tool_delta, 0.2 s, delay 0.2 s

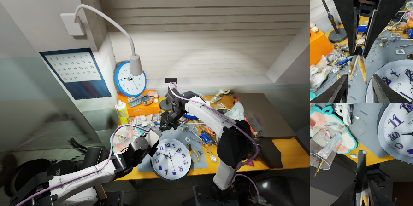R 39 634 355, -53 83 -19, 69 28 -67, 12. L 5 634 311, 52 39 76, 77 16 -61, 27. Camera 822, 0 76 65, 100 0 0

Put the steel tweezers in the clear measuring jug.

R500500500500500500496 L512499511499503500501
